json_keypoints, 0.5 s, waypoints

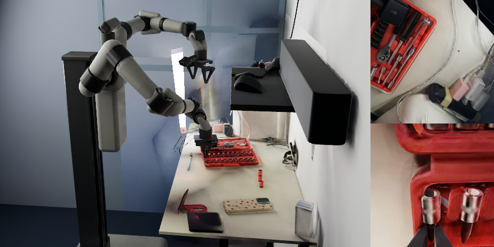R 394 26 22, 0 -1 -100, 99 17 0, 4. L 355 175 339, -3 1 -100, -70 71 2, 89. Camera 489 -1752 825, -10 93 -34, 99 10 0
{"right": {"points": [394.5, 26.6, 141.7, 382.3, 23.6, 21.7, 406.3, 27.7, 21.6]}, "left": {"points": [357.7, 173.8, 458.9, 316.4, 213.9, 340.3, 392.7, 135.9, 337.6]}}

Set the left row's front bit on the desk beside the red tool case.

{"right": {"points": [396.4, 18.1, 167.6, 386.2, 15.9, 47.6, 406.0, 19.2, 47.6]}, "left": {"points": [357.6, 173.9, 458.8, 316.3, 214.0, 340.2, 392.7, 136.0, 337.5]}}
